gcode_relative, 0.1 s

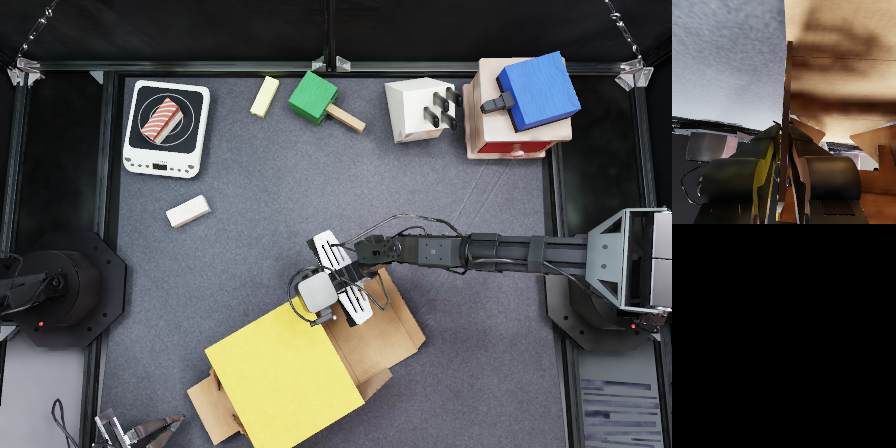R -11 55 67, -30 68 -66, -88 -47 -8, 3. L -220 264 33, 43 -73 -53, 85 52 -1, 0. Camera -3 -1 857, 14 0 -99, 0 -100 0

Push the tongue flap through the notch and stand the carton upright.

T1 G91 G1 X-0.6 Y0.4 Z0.4 A0.0 B0.0 C0.0 S0.0
T2 G91 G1 X5.2 Y-7.5 Z3.3 A-0.1 B-0.2 C0.0 S0.0
